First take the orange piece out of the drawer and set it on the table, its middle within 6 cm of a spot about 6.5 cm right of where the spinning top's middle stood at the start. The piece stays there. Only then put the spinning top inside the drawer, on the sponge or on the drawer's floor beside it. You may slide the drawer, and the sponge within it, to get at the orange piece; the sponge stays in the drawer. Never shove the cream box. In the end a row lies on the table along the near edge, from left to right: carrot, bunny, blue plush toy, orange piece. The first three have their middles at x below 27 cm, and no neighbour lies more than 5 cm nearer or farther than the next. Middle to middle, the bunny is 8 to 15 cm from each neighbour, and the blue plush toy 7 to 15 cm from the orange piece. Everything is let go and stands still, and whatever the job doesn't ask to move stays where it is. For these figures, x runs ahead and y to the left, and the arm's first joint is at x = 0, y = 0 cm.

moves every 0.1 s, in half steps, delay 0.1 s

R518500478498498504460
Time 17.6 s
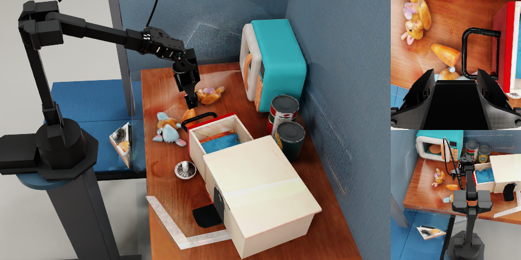C548 R494673430512598518462487592053

R533502459495496510460
R546506444493498515470
R545514438491500519489
R547512438491498519500
R531510455495500514500
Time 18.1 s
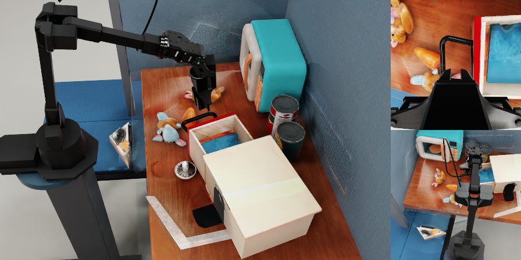C548 R503671420505599514461489591009

R531516457497500512500
R536518451495496514500
R534518453497500512500
R514530473509502513500
R499536492519500515500
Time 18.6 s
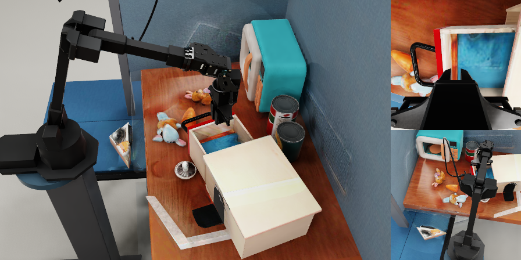C548 R512672410498599511460489591009

R492544503528500518500
R491546507529500518500
R489542511528500518500
R487534515526500518500
R485524517521500514500
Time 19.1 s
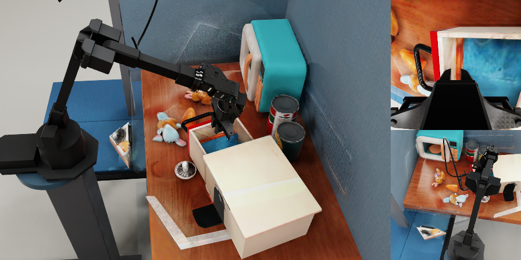C548 R512680412487594531462467586009

R485518517515500511500
R484514523511500509500
R482514528511498509500
R484520523509498507500
R487526517504496506500
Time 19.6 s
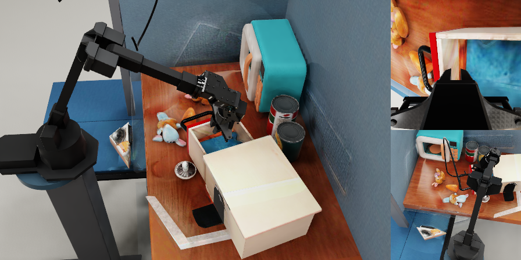C548 R511682413485591540465458584009

R489532509502496506500
R492534505502498506500
R492528507502498506500
R494522504504498506500
R496520500504498504500
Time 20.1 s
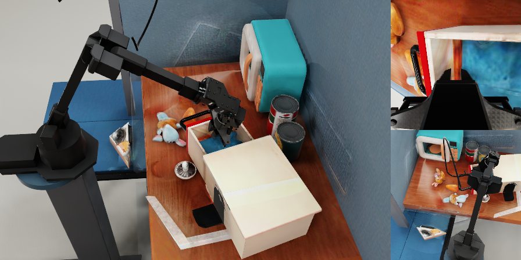C548 R510686414483590540465457583009

R498522498
R498518498
R498516500
R496518504
R496516504
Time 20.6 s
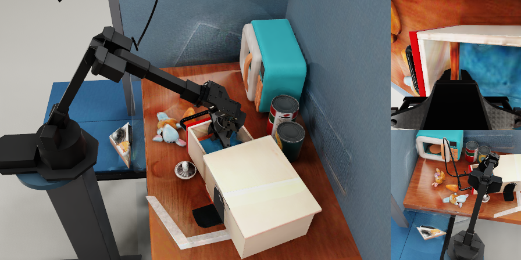C548 R510689414482590540464456582009

R496512504
R496510502
R496510502
R494510504
R494510504
R496510502
R496508504
R496508504
R496510502
R496508502
R496510504
R496508504
R496508504
R496510502
R496510504
R496508504
R496508502
R496508504
R496510504
R496510502
R496506502
R498506502
R498508502
R496506502
R496506502
R498508502
R500508498500500502508
R502508494498500500508
R501506490492500499515
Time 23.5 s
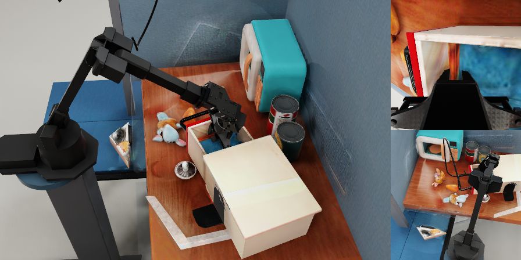C548 R510689413482590540464456582013

R501506490488500499511
R505504488486500495516
R503504488486500495511
R503506488486498495516
R503506488486498495511
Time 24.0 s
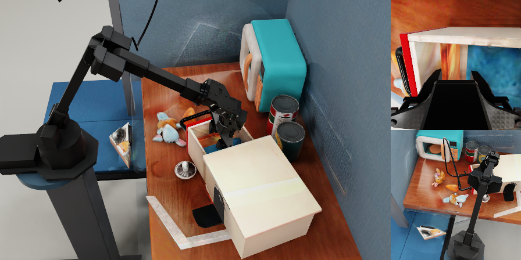C548 R512689411486594532462465585035

R501506490485498493514
R501506488483500493512
R501488492492502497508
R500470494498502500507
R494478500504502504496
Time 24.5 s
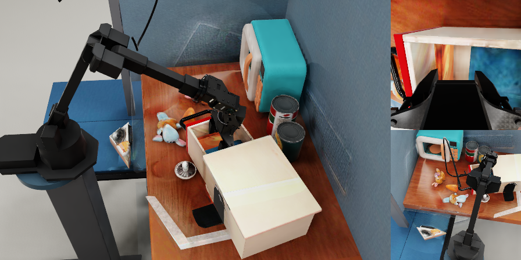C548 R512689410488596525459472587043

R493484509508502505500
R489490513515502509488
R491500517519502509490
R489508519519502509484
R488512523519500511489
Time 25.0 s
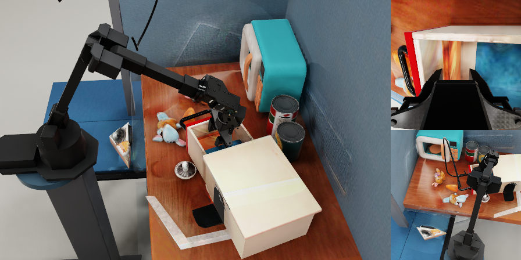C548 R511687412486593533463464586029

R486516521515498509485
R487516519509498507490
R489512513504500506494
R492514507
R494518502
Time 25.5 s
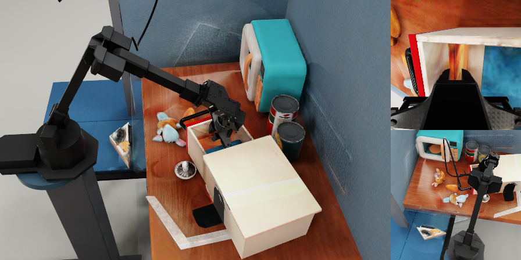C548 R510688414484590540465457583012

R494516502
R496514500
R498514498
R498510500
R498506502
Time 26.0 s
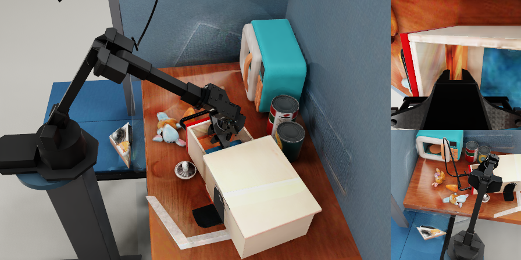C548 R510690414482590540465456582011

R496506502
R496508502
R496508502
R496508504
R494508504
R494508502
R496508502
R496508502
R494508504
R494508504
R496508502
R496508502
R496508502
R494506504
R494508504
R498506502
R498506500
R496506502
R496506502
R496506502
R496506502
R496506502
R496506502
R498506502
R498506502
R502506494
R505506486
R504506480
R504508480
R503508482
R503508482
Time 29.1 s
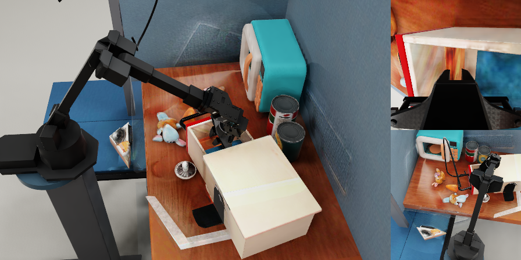C548 R511691412481589541464455581011

R503506486
R501506486
R499506488
R498506494
R494504500
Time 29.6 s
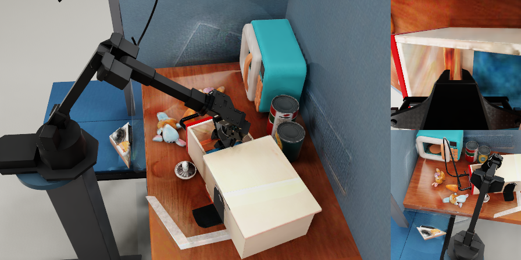C548 R512691410481589542464454581011

R494504500
R496504498
R498504498
hold
R498504498
R498504498
R498504498
hold
R494502506
R493502513
R491502515
R491500515
R489500519
R491500511
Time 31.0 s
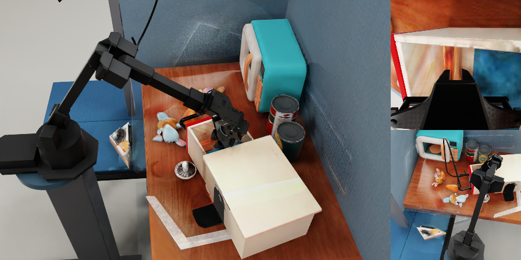C548 R512691410483589541464455582011

R494500504
R496500506
R494500506
R494500506
R494502506
R494500506
R495500508
R494502506
R494500506
R494500506
R494502506
R494500506
R494500506
R497500508
R494502506
R494500506
R494500506
R494502506
R494502506
R494500506
R494500506
R494500506
R494502506
R494502506
R496502506
R494500506
R493500511
R491500517
R490502521
R490502521
R493502513
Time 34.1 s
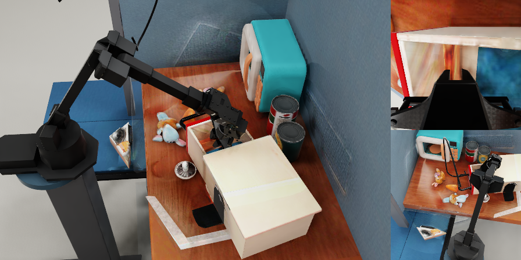C548 R511691411483590541464456582011

R496500504
R496502506
R494502506
R496500506
R494502506
R497500508
R495502508
R494502506
R494502506
R494502506
R496502506
R494502506
R495502508
R495502508
R496500506
R496502506
R495502508
R495502508
R494502506
R496500506
R494502506
R495502508
R494502506
R496500506
R496502506
R495502508
R493500513
R491502519
R495500512
R496500504
R496490504
R498482504
R500474504500498500505
R500468504500498500505
R502474504500498498515
R504480502500500496512
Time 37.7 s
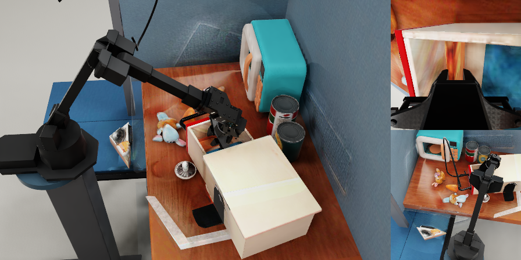C548 R510690412480589542465454582018

R504488500500500496507
R504490504
R502496506
R502500506
R502504506
R502504506
R504498502
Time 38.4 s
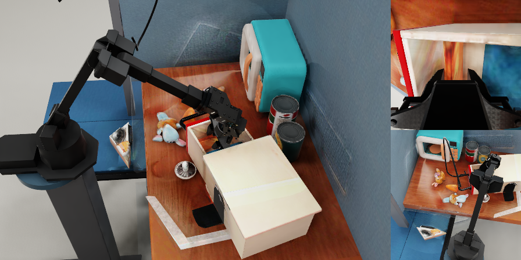C548 R510691412481589541465455582027

R506494496
R504496498
R502496498
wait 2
R502496500
R502496500
hold
R500504504
R498508506
R496510506
R498512506502500500495
R498514506502500500495
R500510504
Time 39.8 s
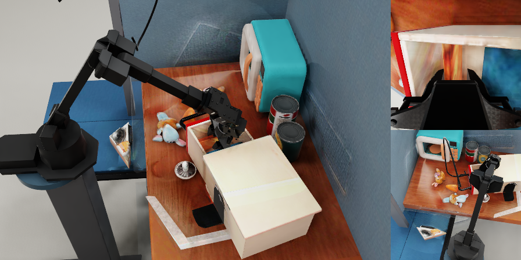C548 R510691412482589541465455582025

R500506498
R500506500
R500508500
R500506500
R498508500
R500508500
R500506500
R500506500
R500506500
R500506500
R498508500
R498508500
R500506500
R500506500
R498508500
R500506500
R500506500
R500506500
R498508500
R498508500
R498508500
R500506500
R500506500
R500506500
R500506500
R500506500
R500504500500500502495
R500502500500500502495
R500502500500500502493
R500502500500500502495
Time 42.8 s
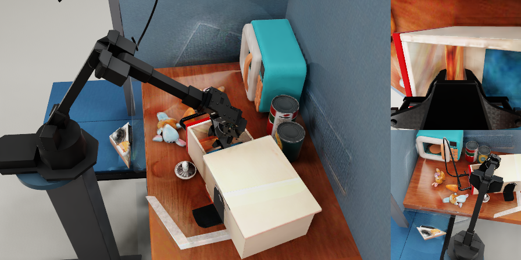C548 R511691412482589542464455582018

hold
hold
R498504500
R498504500
hold
hold
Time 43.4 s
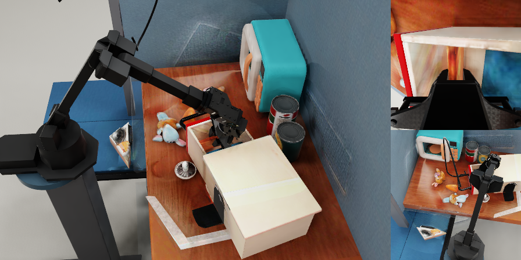C548 R511691412482589542464454582015

R498492500
R496482502
R498476502
R502470500
R502474502500500496513
R504482500498500496513
R504488500500500494508
R502492504
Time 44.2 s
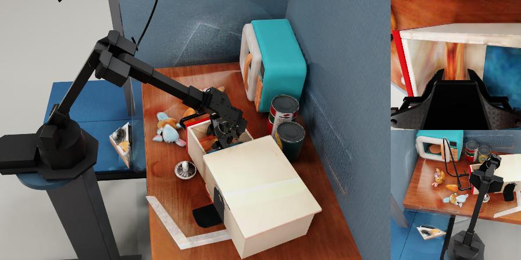C548 R510691412480589542466454582026

R502496506
R500500506
R500500506
R502502506
R502504506
R502500502
